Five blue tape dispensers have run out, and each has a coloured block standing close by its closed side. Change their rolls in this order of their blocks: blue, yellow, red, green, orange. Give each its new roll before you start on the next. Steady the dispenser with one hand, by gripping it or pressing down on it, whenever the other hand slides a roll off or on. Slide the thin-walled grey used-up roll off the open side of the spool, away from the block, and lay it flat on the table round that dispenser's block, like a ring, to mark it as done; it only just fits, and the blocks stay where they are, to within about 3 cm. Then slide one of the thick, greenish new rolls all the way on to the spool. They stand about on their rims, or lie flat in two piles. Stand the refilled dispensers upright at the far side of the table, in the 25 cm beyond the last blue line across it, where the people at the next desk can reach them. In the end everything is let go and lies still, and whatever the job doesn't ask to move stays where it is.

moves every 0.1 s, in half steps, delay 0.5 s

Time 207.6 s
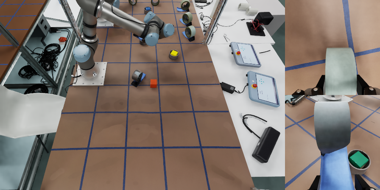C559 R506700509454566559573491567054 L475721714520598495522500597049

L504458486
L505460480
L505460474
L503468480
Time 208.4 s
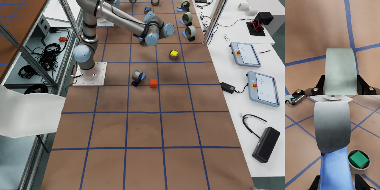C559 R506700509454566559573491567054 L475713712520598495523500597049

L500494500
L500496500
hold
hold
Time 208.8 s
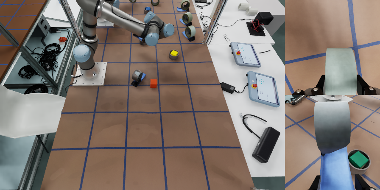C559 R506700509454566559573491567054 L476711710520598495523500597049

hold
hold
hold
L504500498
L518498490500502500490
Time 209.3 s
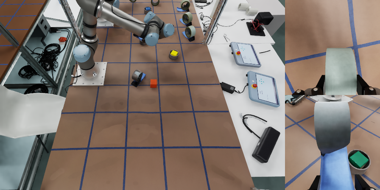C559 R506700509454566559573491567054 L476710710520598495522500597049

L537492477502506500490
L561488460502508500490
L586482440504512500490
L612476415504516502490
L633470388506520500490
L650464360508522500490
L661458330508524498490
L667452297508526498490
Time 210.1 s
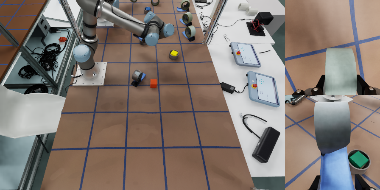C559 R506700509454566559573491567054 L480709708520598496524500597049

L628462335506522498490
L625458311506522496490
L618456281506524494490
L591464321504520494490
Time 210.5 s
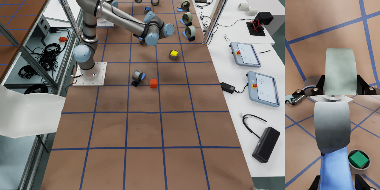C559 R506700509454566559573491567054 L495706696519598496532497595049

L592458283504522492490
L583454248502524490490
L564462292502520492490
L555456254500522492490
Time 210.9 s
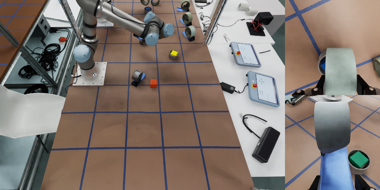C559 R506700509454566559573491567054 L512700674520598497541494591049

L541450225500524490490
L528460275500520492490
L511454244498522490490
L492450220496522488490
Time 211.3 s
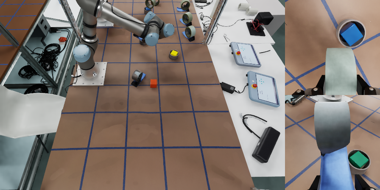C559 R506700509454566559573491567054 L524695648523597497549491587049

L488460274496518490490
L469456251494520490490
L449454241494520490490
L454462293494516492490
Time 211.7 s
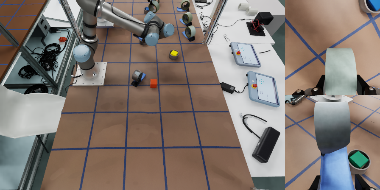C559 R506700509454566559573491567054 L530690619526596495556489582049

L436460280492518492490
L422458280492518492490
L408456276490520492490
L400458285490518494490
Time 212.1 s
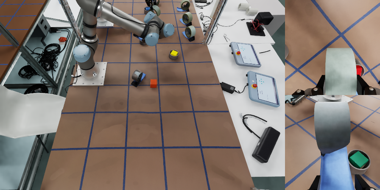C559 R506700509454566559573491567054 L528684589529595491562488577049

L401462309490516494490
L412468344492514496490
L433478386494510496490
L456486427496506498490
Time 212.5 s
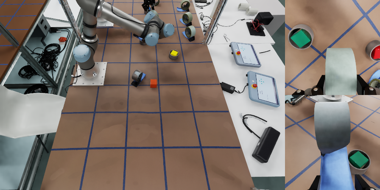C559 R506700509454566559573491567054 L521679562532594486568488573049

L475492459
L487496478
L494500490
L498500494
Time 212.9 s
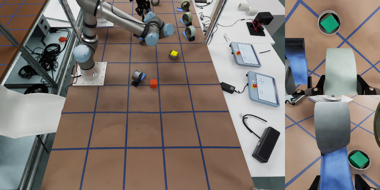C559 R506700509454566559573491567054 L510675539533592480572489568049

hold
hold
hold
hold
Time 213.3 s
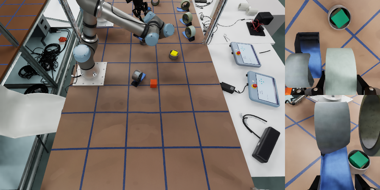C559 R506700509454566559573491567054 L506673532533592478574490567049

hold
L498506500
L494510500498500498490
L490514498
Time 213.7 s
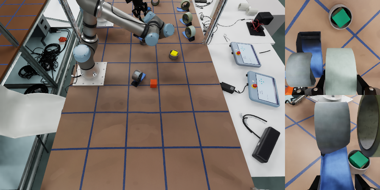C559 R506700509454566559573491567054 L505673531533592478574490567049

L484520496496500498490
L484514494
L484510492
L480508489
L476506483
L471504479
L469504477
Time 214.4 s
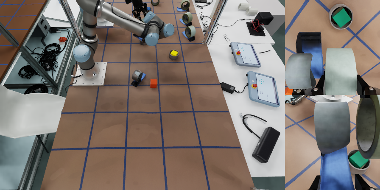C559 R506700509454566559573491567054 L505675531534591477573490567049

L469504475
L467504475
L467506475
L467506475
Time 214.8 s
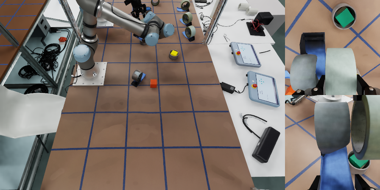C559 R506700509454566559573491567054 L503676530534591476573490567049

L467508475
L467508473
L469508477
L473506479
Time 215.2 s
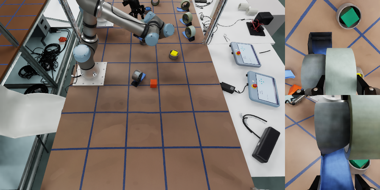C559 R506700509454566559573491567054 L499676527534591476573490567049

L478506483
L484504486
L488508492
L494510496
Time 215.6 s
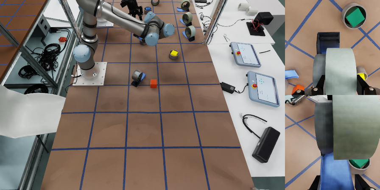C559 R506700509454566559573491567054 L496676523534591476573490567049

L496508498500500500540
L498510500500500500540
L496508500500500500540
L496506500500500500540
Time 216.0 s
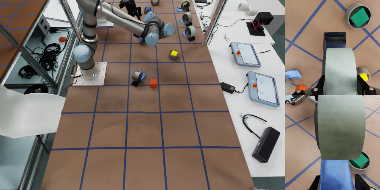C559 R506700509454566559573491567054 L493677521534591476573490567049

L496506500500500502532
L498504500500500502516
L494494502
L492484506
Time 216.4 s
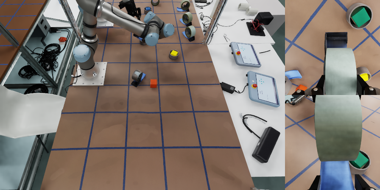C559 R506700509454566559573491567054 L493677521534591476573490567053

L490474508
L488464508
L488458508
L488458508
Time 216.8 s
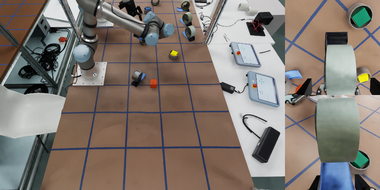C559 R506700509454566559573491567054 L493678521534591476573490567088

L488456508
L488456508
L490464506
L494474504
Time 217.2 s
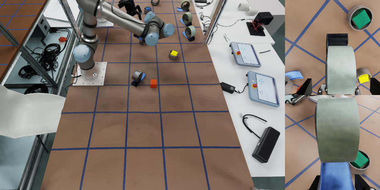C559 R506700509454566559573491567054 L491676521533591476574491567088

L496482502
L500488502
L500492500
L502496500
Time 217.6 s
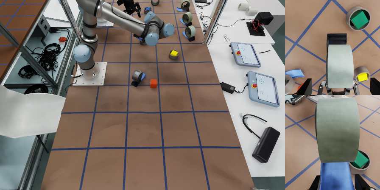C559 R506700509454566559573491567054 L490671523533591476573491567088

hold
hold
hold
hold
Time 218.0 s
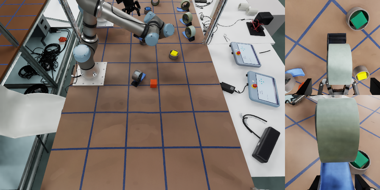C559 R506700509454566559573491567054 L489669523533591476573491567088

R518504498498502500490
R566510492498514500490
R636522480496530500490
R715538464496548502490
R789556444496566504490
R745550449496556504490
R780564430500566506490
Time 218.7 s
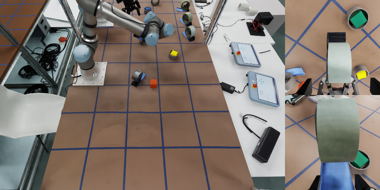C559 R507700509454566559574491567054 L490668523534591476573491567088

R707550446500548504490
R746566425504560506490
R686552439504546504490
R726568416506556506490
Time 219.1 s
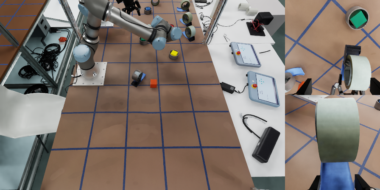C559 R529703505464567565584493554054 L490669523534591476573491567088

R747584395510564508490
R702570413508552506490
R707580398512556508490
R691580397514554508490
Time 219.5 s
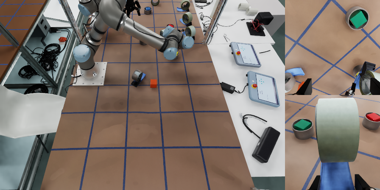C559 R558710498479567571594495533054 L490669523534591476573491567088

R673578399514550508490
R638564416512540506490
R592546441510526504490
R553528465506516502490
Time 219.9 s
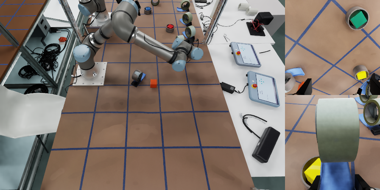C559 R584719488495564577600497509054 L490669523534591476573491567088

R528514481504508502490
R514508490
R508504496
R504502498
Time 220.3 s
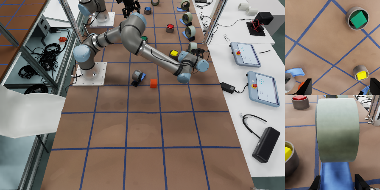C559 R605727476509560579599500489054 L490669523534591476573491567088

hold
hold
hold
hold
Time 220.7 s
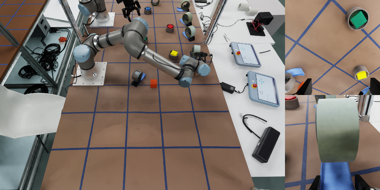C559 R610730473512559580599501484054 L490669523534591476573491567088

R500506500
R500514500502500498490
R500522500
R500526500504500498490
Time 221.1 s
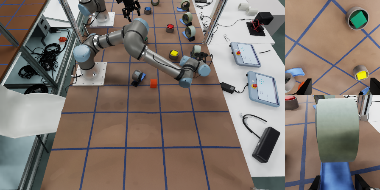C559 R610730473512558580599501484054 L489669523534591476573491567088

R498532500
R498534502
R500532502
R500530500
R500524500
R500518500
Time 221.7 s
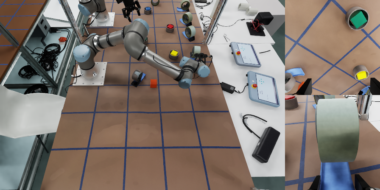C559 R610732473513558581599501484054 L489669523534591476573491567088

R500514500
R500510500
R500506500500500500535
R500504500500500500535
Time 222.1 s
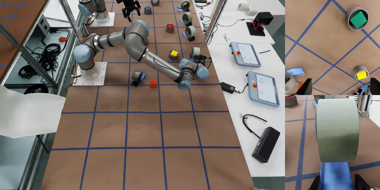C559 R610736473513557581599501484054 L490669523534591476573491567088

R500504500500500500535
R500502500500500500535
R500502500500500498534
R500500500500500500519
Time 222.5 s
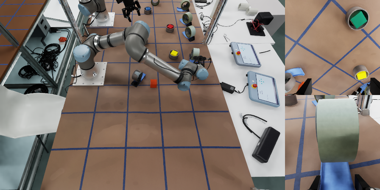C559 R610738473513557581599501484054 L490669523534591476573491567088

R498496492
R496490484
R495484476
R495478470
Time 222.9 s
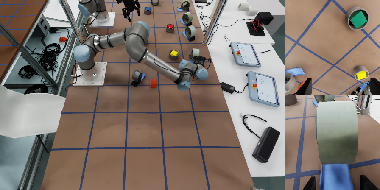C559 R610738473513557581599501484076 L490669523534591476573491567088

R495472468
R495470466
R495470466
R495470466
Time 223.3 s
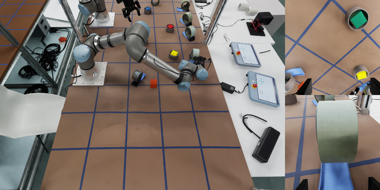C559 R610738472513557581599501484088 L490669523534591476573491567088

R495470464
R495470464
R497464468
R497460472
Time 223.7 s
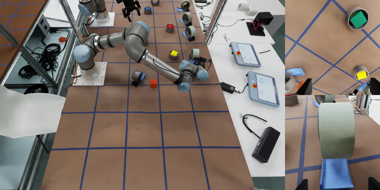C559 R609736468513556582599502484088 L490669523534591476573491567088

R497456476
R497452478
R497450478
R497450480
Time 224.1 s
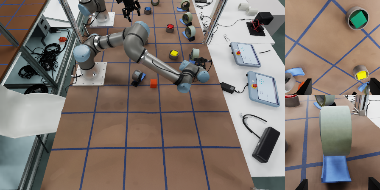C559 R609733465513556582599502484088 L490669523534591476573491567088

R497450480
R497450480
R498460484
R498470488
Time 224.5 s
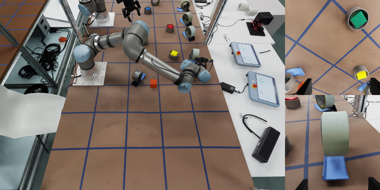C559 R608729462513556582599502484088 L490669523534591476573491567088

R500480494
R500486496
R500492498
R500496500
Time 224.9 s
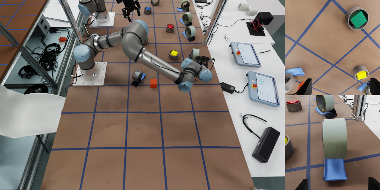C559 R608724460513556582599502484088 L490669523534591476573491567088

hold
hold
hold
hold
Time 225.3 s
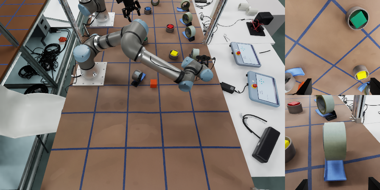C559 R608721458513557582599501484088 L490669523534591476573491567088

hold
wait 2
R494506504498498498500
R480512515492490494500
R457522525484476488500
